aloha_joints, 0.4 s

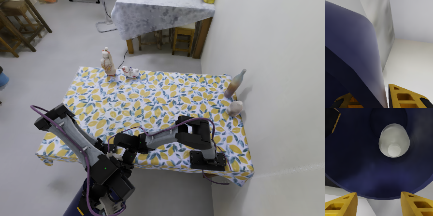R joints 90 114 65 7 -60 17, -145 140 114, -86 37 -34, 48 43 -76, 42. L joints -128 81 57 -62 64 -7, -262 214 192, -73 53 -43, -37 23 90, 11. Camera -191 -48 842, 51 2 -86, 7 -100 2
[-2.232, 1.406, 0.993, -1.079, 1.119, -0.118, 0.12, 1.577, 1.986, 1.140, 0.123, -1.043, 0.295, 0.45]

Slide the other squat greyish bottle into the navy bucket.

[-2.234, 1.394, 0.997, -1.084, 1.152, -0.121, 0.00, 1.436, 1.797, 1.016, -0.266, -1.031, 0.044, 0.45]
